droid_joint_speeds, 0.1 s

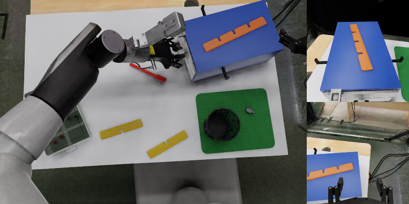R joints -7 19 1 -126 28 60 -11, 467 -229 198, 82 11 -55, 13 -99 0, 69. L joints -56 39 81 -71 -41 9 -41, 475 56 75, 17 -75 -64, -98 -22 0, 15. Camera 204 146 816, 17 -1 -98, -6 -100 0

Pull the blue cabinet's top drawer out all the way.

[0.00, 0.00, 0.00, 0.00, 0.00, 0.00, 0.00, 0.00, 0.02, 0.16, 0.00, -0.05, -0.01, -0.07, -0.06, 1.00]
